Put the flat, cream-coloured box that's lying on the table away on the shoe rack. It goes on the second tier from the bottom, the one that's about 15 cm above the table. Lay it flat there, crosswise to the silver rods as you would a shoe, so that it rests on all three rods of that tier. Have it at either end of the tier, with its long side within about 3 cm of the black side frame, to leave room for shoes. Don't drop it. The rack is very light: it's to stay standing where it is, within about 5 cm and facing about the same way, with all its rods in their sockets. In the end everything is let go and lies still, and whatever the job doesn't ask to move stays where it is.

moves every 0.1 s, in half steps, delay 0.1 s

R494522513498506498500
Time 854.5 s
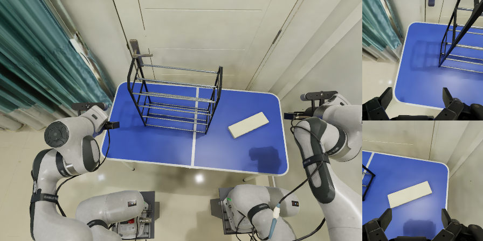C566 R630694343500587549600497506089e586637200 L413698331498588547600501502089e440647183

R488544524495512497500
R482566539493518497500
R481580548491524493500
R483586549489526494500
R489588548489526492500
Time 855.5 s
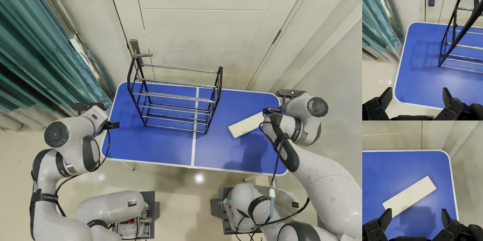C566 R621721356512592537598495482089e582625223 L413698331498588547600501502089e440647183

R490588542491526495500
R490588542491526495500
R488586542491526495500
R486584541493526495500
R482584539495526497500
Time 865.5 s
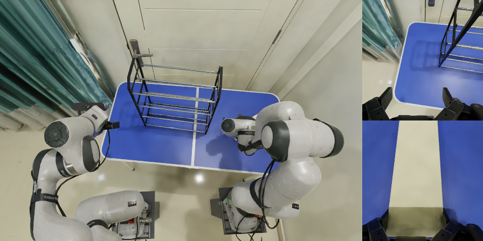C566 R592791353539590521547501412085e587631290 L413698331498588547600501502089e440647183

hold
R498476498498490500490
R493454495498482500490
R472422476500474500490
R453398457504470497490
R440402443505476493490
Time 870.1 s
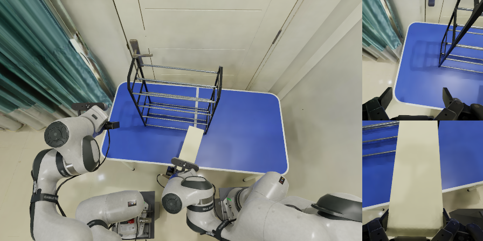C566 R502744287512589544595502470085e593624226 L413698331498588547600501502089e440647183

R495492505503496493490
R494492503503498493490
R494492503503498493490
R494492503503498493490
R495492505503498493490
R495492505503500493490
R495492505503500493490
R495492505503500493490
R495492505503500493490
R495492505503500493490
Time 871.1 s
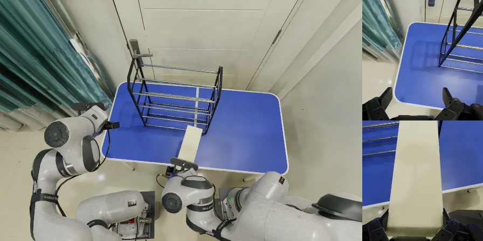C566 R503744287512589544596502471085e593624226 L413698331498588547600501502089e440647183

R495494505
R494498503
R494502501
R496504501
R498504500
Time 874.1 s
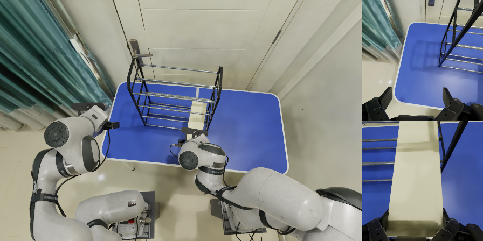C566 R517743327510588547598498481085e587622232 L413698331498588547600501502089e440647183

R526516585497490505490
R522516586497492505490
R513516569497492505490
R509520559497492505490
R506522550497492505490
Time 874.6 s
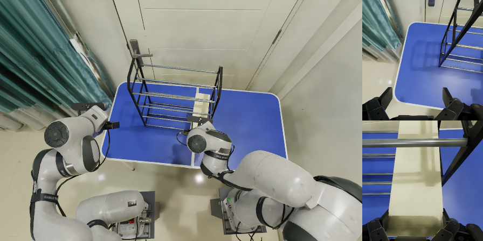C566 R523745341509588546599498483085e583620240 L413698331498588547600501502089e440647183

R504522540499494504490
R503526532499494504490
R502526524499494504490
R499526516499496506490
R496520511499498506490
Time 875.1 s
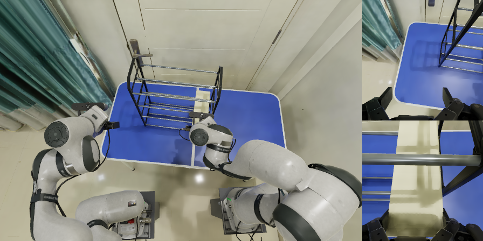C566 R526749347510588546599497486085e579620247 L413698331498588547600501502089e440647183

R493518507499498506490
R490518504501500508490
R490520504501500508490
R490516500501500508490
R490512500499498506490
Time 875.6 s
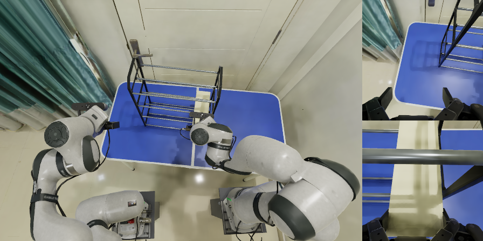C566 R527753348510588546599497485085e578620250 L413698331498588547600501502089e440647183

R488508498499498506490
R488504498499498506490
R489506498499498506490
R491506495499498506490
R491506495501498506490
R491506495501498506490
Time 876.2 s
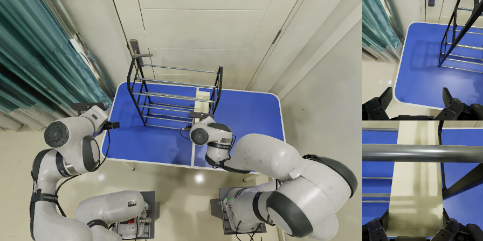C566 R526753348509588546599497485085e577620252 L413698331498588547600501502089e440647183

R491506495499498506490
R491504495499500506490
R491504495499500506490
R491504495499500506490
R491504495499498506490
R491504495499498506490
R491504495499498506490
R491504495499498506490
R491504495499498506490
R493504495499500506490
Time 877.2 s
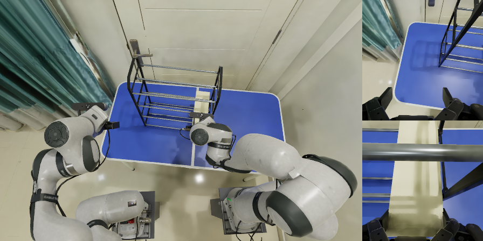C566 R526753348508588546599498486085e577620252 L413698331498588547600501502089e440647183

R497504494
R499504494
R501504494
R501504492
R501502492
R501502492
R501502492
R501502492
R501502492
R501504492500500500514
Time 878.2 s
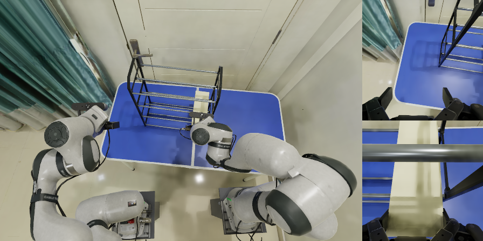C566 R525753349507588546599500486085e577620252 L413698331498588547600501502089e440647183

R501502494
R501502494
R501502494
R503500495
R504500497
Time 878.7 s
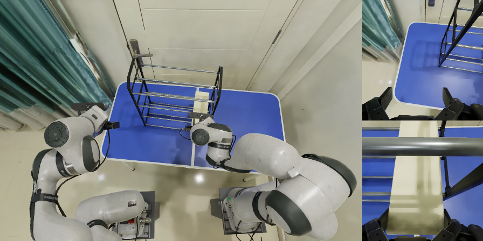C566 R525754348507589546599500486089e577620252 L413698331498588547600501502089e440647183

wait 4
R501484494
R500468490
R498446474
R497428456
R499414431
R503406415
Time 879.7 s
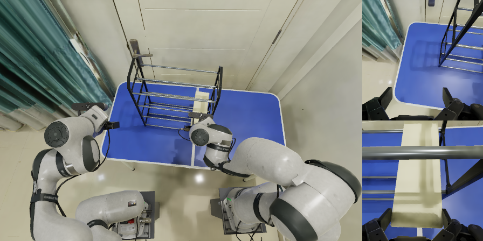C566 R522748345506589546599501485089e580620245 L413698331498588547600501502089e440647183

R506414412
R509424418
R513450439
R516472459
R514488475494498499500
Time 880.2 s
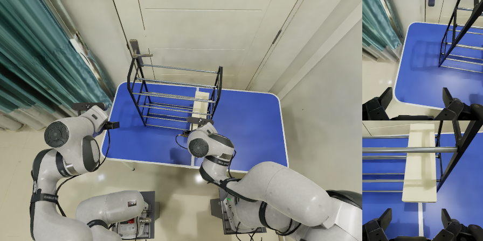C566 R521735334507587549599501485089e590623229 L413698331498588547600501502089e440647183

R511498482492498499500
R508500485492498499500
R506500485492498499500
R503498483492498499500
R503498483492498499500
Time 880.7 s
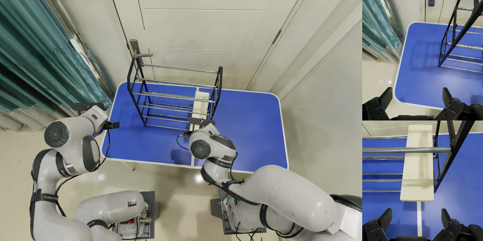C566 R523735334507587549599501485089e592623227 L413698331498588547600501502089e440647183

R503498483492496499500
R504498485492496499500
R504498485492498499500
R501498484492498499500
R501498484494498499500
R501498484494498499500
R501498484494498499500
R501498484494498499500
R501498484494498499500
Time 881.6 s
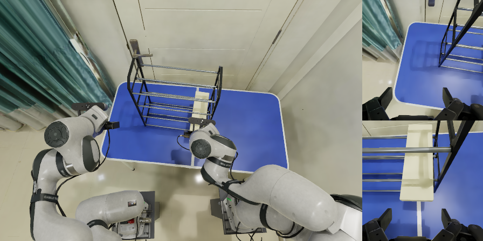C566 R523735333507587548599501485089e593623227 L413698331498588547600501502089e440647183

R502496488494498499500
R503496491
R504496497
R504498497
hold
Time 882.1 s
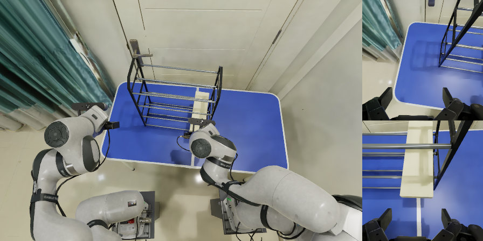C566 R523735332507588546599500486089e594624227 L413698331498588547600501502089e440647183

hold
hold
hold
hold
hold
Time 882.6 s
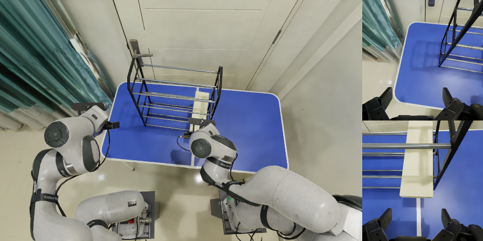C566 R523735332507588546599500486089e594624227 L413698331498588547600501502089e440647183

done
